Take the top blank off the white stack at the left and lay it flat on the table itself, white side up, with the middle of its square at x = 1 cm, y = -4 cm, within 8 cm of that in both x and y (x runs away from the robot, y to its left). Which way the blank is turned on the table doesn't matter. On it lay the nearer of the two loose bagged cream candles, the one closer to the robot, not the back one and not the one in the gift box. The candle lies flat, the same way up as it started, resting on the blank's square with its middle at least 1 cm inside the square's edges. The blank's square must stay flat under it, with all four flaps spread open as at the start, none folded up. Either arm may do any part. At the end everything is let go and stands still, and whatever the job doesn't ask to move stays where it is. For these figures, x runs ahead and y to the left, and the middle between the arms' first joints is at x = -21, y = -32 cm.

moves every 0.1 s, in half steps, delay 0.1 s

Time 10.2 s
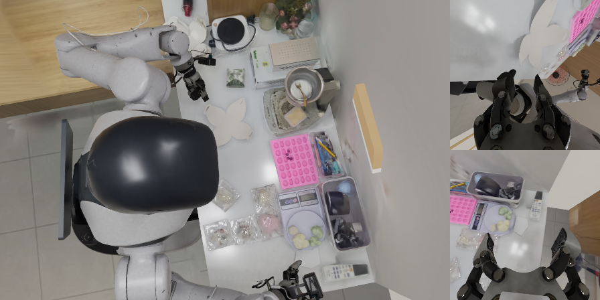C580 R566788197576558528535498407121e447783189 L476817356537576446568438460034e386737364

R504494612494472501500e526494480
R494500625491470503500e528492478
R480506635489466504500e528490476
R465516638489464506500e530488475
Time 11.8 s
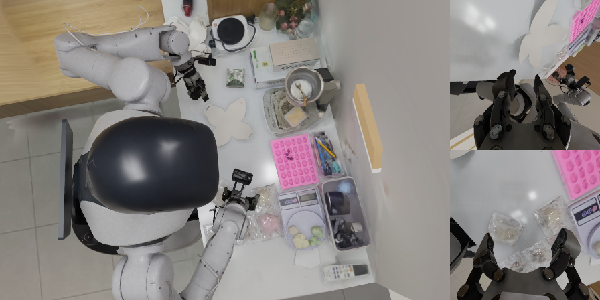C580 R511822266517589542595496469121e465771169 L476817356537576446568438460034e386737364

R436538482487488508500e508486485
R452526484491492507500e506490489
R471514489493496503500e503494492
R491506494e503496496
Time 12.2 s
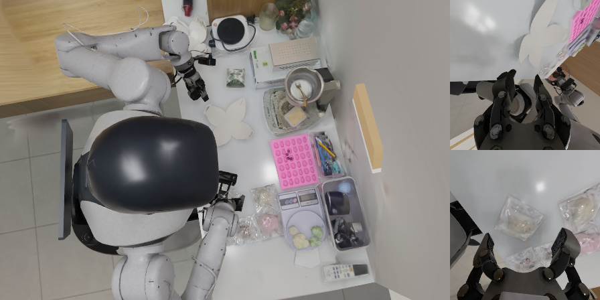C580 R499829263509593535597499477121e467769167 L476817356537576446568438460034e386737364

hold
hold
hold
hold
R505520495500500500465
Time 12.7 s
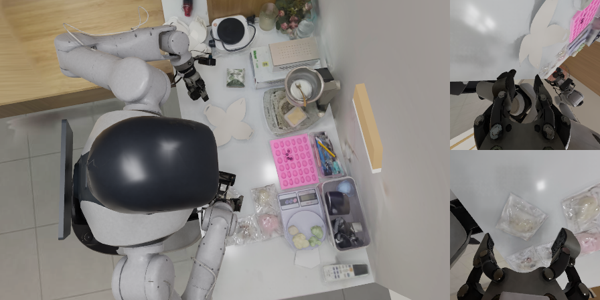C580 R498830263509593535597499477121e467768167 L476817356537576446568438460034e386737364

R507538493500498500465
R504548490500498502477
R497546495500500502495
R496536497
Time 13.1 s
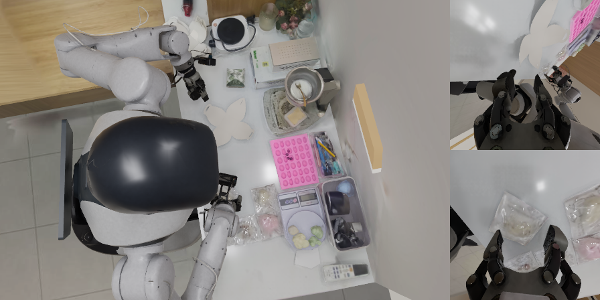C580 R500836262509593535597499478088e466768166 L476817356537576446568438460034e386737364

R494526501
R496514501500500502460
R494506501500500502460
R495502503500498500460
